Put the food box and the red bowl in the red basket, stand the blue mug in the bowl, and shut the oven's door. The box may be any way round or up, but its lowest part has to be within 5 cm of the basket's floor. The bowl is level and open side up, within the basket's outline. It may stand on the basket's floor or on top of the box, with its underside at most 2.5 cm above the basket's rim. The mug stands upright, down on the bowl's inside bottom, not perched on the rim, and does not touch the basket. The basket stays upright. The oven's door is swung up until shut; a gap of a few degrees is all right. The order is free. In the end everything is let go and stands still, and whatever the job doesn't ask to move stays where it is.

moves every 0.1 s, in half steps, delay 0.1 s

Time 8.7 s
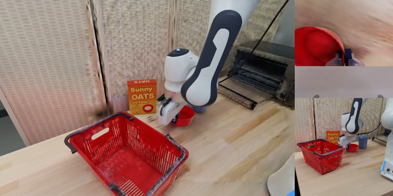C532 R528618390505600508561491579005e573469345

R504480494
R504458494
R501416488498476498496
R497382482496454500496
R491356461496436500496
R488344443498426498496
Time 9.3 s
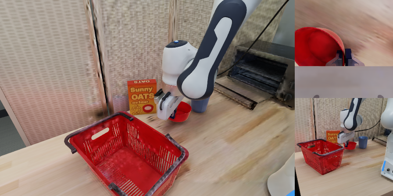C532 R524606389503600508547492588004e578464338

R477350418498420498496
R470362402498418498497
R461382387498416498497
R454398381498416498496
R446414376496416498497
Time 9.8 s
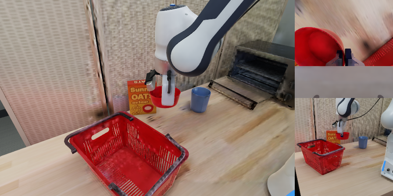C532 R513582374500600509498491600004e590457317

R442424374496418498497
R436432376496418498497
R430436377494418498497
R422444377494416498497
R418452374494416498497
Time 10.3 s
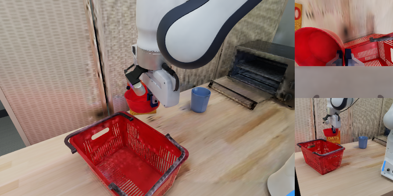C532 R499569350496600508449491586004e597456307

R423480385494422498497
R431504395492430495497
R452532431492446495497
R466550462490460493497
R479542487492474495497
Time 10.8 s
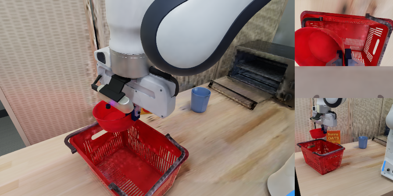C532 R489568332495600506420493559004e595456307

R482528497494484498497
R486514501496490500497
R488504501498492502497
R490500503498492502497
R490500501498492502497
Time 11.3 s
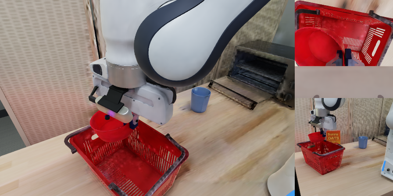C532 R488572331496600504417494556004e591457309

R492502501498494502497
R492502501498494502497
R492502501498494502497
R492502501498494500497
R492502501498494500497
R492502501498494500497
R492502501498494500497
R492502501498494500497
R494502502
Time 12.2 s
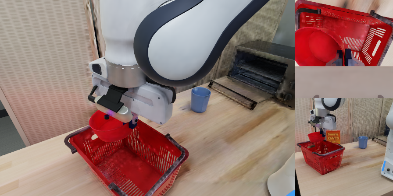C532 R488572331496600504416494555004e591457310

R496502502
hold
hold
hold
hold
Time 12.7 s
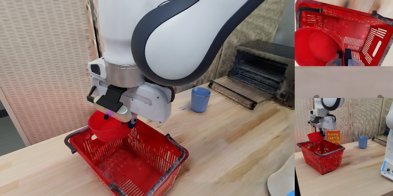C532 R487572332496600504416494553004e590457310

hold
R500524498
R500546500
R500576500
R502600502
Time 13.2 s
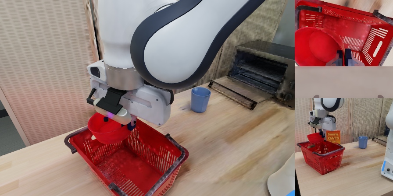C532 R486576331496600503415495553004e586458312

R506616502
R506620500
R504620498
R504618496
R504610498
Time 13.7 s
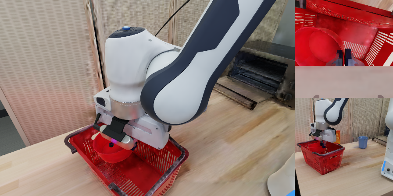C532 R487596332496600503415495552004e573462321

R502600498
R500580496
R496564496
R494550496
R494542496
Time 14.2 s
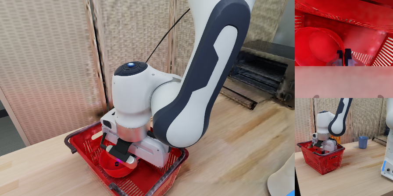C532 R488612332496600502415496552004e562468328

R496528496
R496516496
R498508498
R500504498
R502504498
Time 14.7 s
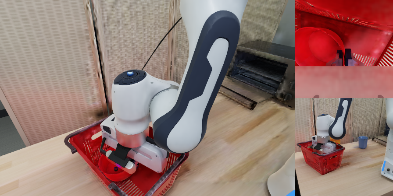C532 R487614332496600502415496552004e558470329

R502504496
R504504496
R504504496
R504504496
R504504496
R504504496
R504504496
R504504498
R504504498
R504502500
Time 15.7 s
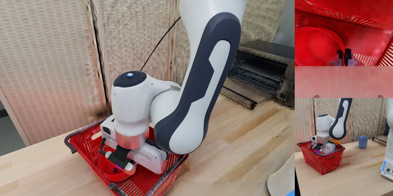C532 R487615332496600503416495553004e558470329

R504502500
R504502500
R504502500498500500535
R504502500498500500535
R504502500500500500523
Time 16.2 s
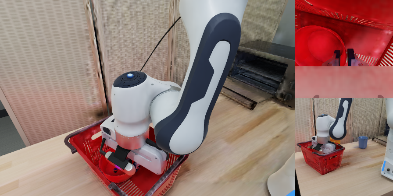C532 R487615331496600503416495553034e558471329

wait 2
R500496500
R500496500
R500470500
R502444500
R502408500
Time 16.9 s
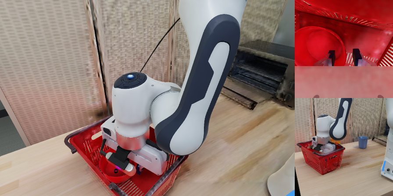C532 R486614331495600503416494554037e560469328

R508378503
R516360505
R524354506
R554362532500494496500
R583372556500492496500
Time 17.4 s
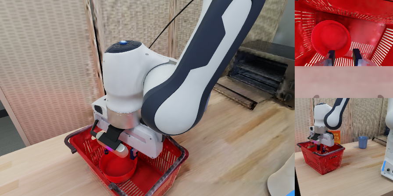C532 R484593332494600503417494555037e573462321

R618402592500492496500
R641430614500492498500
R654460624500492498500
R658478625500492498500
R654490620498492498500
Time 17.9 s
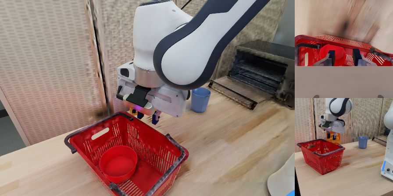C532 R505581354495600504416494553037e591456313

R649496616498492500500
R645500616496492500500
R641504616498490502500
R636508619498490502500
R634512621500490502500
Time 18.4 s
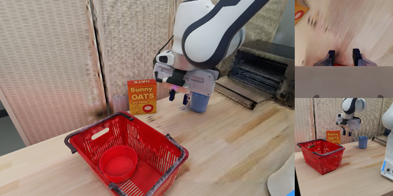C532 R531582379496600503415495552037e599456313

R632516621500490500500
R630522623500488500500
R626532627500488500500
R624536632498488500500
R610544626498490498500
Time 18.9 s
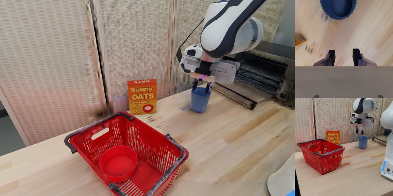C532 R557585402495600504413493550037e600456321

R599550617498490498500
R564556586498492500500
R536558561496492500500
R512544535496494502500
R499526520498494502500
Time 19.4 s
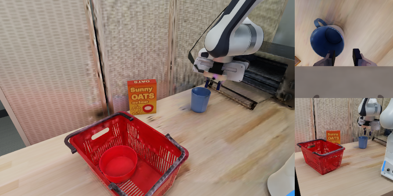C532 R572594417497600503412495548037e595459333

R495512512498494502500
R495502508498496504500
R494498506498496504500
R494498504498496504500
R494498504498496504500
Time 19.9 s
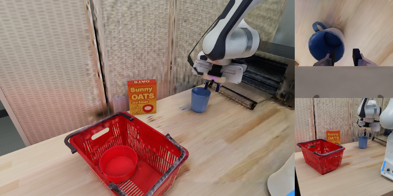C532 R572595418497600503412496548037e593460336

R494500504498496504500
R494500504498496504500
R496500502498496504500
R496500502498496504500
R496500502498496504500
R496500502498496504500
R496500502498496504500
R496500502
R496500502
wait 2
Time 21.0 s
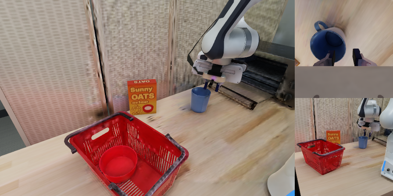C532 R571595418495600503412494546037e593460336

hold
hold
hold
R502520500
R502542500
R502554502
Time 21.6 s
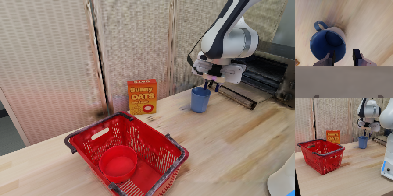C532 R571597418495600502412495546037e592461338

R502560504
R502544506
R501526508
R501510510
R499500508
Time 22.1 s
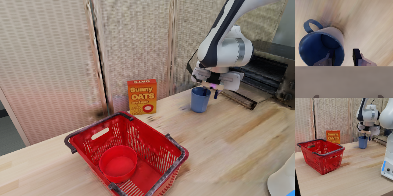C532 R571605417495600500411496546037e589463344

R499498508
R500498504
R502498504
R502498504
R502498504
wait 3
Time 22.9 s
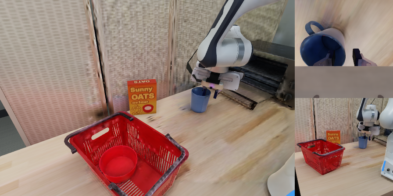C532 R571604418495600501411495546037e589463344

hold
hold
R502502496
R502502494
R500502494
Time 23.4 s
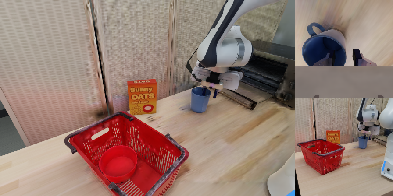C532 R571604419495600502411495546037e589463344

R500502496
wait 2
R500500496500500500462
R500500496500500500462
R500500496500500500479
hold
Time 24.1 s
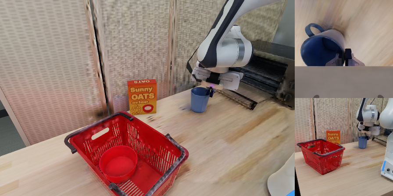C532 R571604419495600502411495546005e589463343

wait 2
R500476496
R500450496
R483414477
R465380458
R435366424498500500496
R413366396
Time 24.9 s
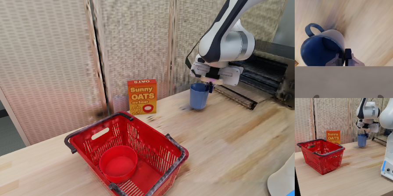C532 R567594416496600502410495544005e593460334

R398380375
R395394365
R397408363
R399416365502502498496
R398422369
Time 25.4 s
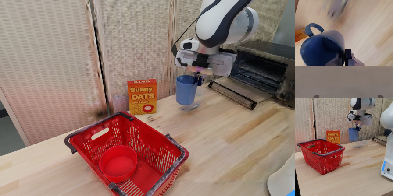C532 R544576394494600501410494542005e603456314

R398426371
R396430371
R394434371
R390436372498504500496
R386436376
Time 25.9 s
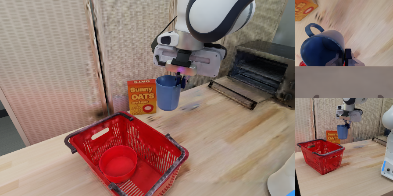C532 R523566369495600503409494540005e608457303

R382438378
R378442380498506498496
R376450378498506498496
R370458377496506498496
R377480390494506496496
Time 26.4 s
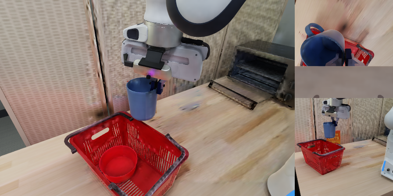C532 R501557345493600505408491539005e607457301

R386500402494506496496
R416522436494506494496
R442536464494506494496
R463528490498506496496
R474514502500506498496
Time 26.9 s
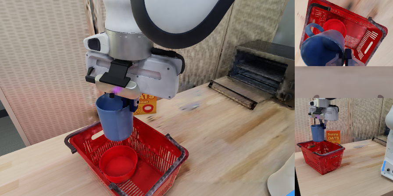C532 R488561331495600501408495539005e598456305

R480500505502506498496
R482490505504506500496
R484488507504506500496
R486488505504504500496
R486490505
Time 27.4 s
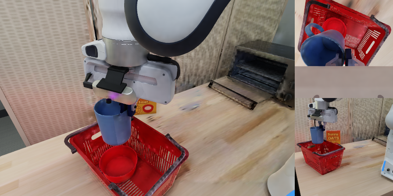C532 R487562331495600501408495539005e595456306

R486490505
R486490505
R486490505
R486490505
R488492503
R492494501
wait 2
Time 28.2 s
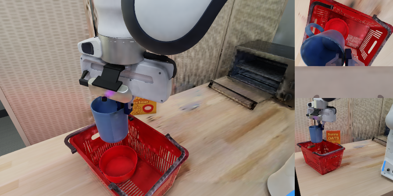C532 R485561331494600503409494541005e595456307

hold
R504500502
R504500500
R504500500
R504500500
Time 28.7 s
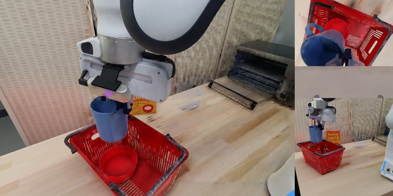C532 R485561332494600502409494541005e594456307

R504500500
R504500500
R504498498
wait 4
R502524500
R502550500
R502586500
R500616498
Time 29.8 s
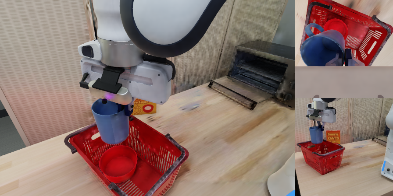C532 R486565332496600502409495541005e591457309

R500632498
R500638496
R498626494
R498614496
R498590498
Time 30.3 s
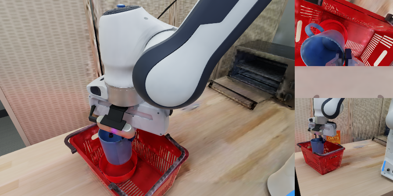C532 R486587331497600503409496541005e579459317

R498572502
R500558504
R498552502
R498548500
R498546498
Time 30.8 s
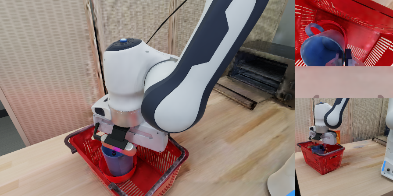C532 R486599332497600503409496541005e570463323

R496534496
R496520496
R494508496
R496504498
R496504498
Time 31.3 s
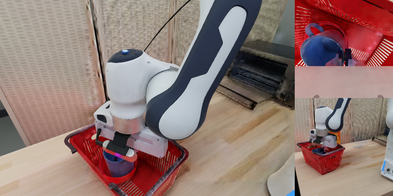C532 R486603332497600503409496541005e567465325

R496504498
R496504498
R496504498
R498504498
R500504496
R502502496
R504502498
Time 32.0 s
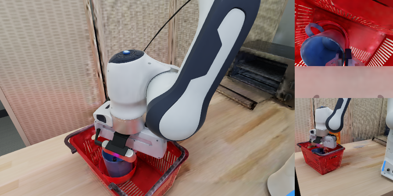C532 R485603332495600502409494541005e567465325

R504502498
R504502498
R504502498500500500540
R504502498500500500540
R504500498500500500540
R504500498500500500527
R504498498500500500513
